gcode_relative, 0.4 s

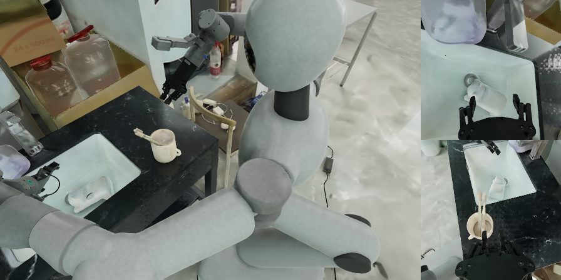R 379 -16 211, 36 63 -69, 87 -50 0, 22. L 612 325 69, 48 -50 -72, -17 -86 49, 70. Camera -16 503 723, 28 -60 -75, -91 -42 0

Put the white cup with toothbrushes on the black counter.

T1 G91 G1 X-0.2 Y0.1 Z0.3 A0.0 B0.0 C0.0 S22.1
T2 G91 G1 X0.2 Y0.8 Z0.3
